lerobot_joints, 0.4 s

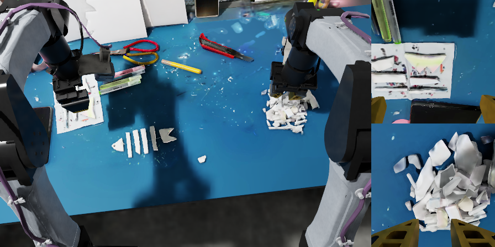R joints 1 121 95 -64 0 9, 402 -226 64, 0 0 -100, -15 -99 0, 24. L joints 7 117 100 -74 -1 80, 384 281 113, -1 1 -100, -96 -29 1, 82. Camera 0 -5 719, 44 4 -90, 2 -100 -3
{"right_j1.pos": 0.8, "right_j2.pos": 120.7, "right_j3.pos": 94.9, "right_j4.pos": -64.0, "right_j5.pos": 0.1, "right_j6.pos": 9.1, "right_grip.pos": 26, "left_j1.pos": 7.0, "left_j2.pos": 116.7, "left_j3.pos": 99.7, "left_j4.pos": -73.8, "left_j5.pos": -0.5, "left_j6.pos": 80.3, "left_grip.pos": 88}

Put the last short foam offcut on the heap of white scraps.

{"right_j1.pos": 1.0, "right_j2.pos": 119.1, "right_j3.pos": 97.0, "right_j4.pos": -68.6, "right_j5.pos": 0.1, "right_j6.pos": 11.2, "right_grip.pos": 26, "left_j1.pos": 7.0, "left_j2.pos": 116.7, "left_j3.pos": 99.7, "left_j4.pos": -73.8, "left_j5.pos": -0.5, "left_j6.pos": 80.3, "left_grip.pos": 88}
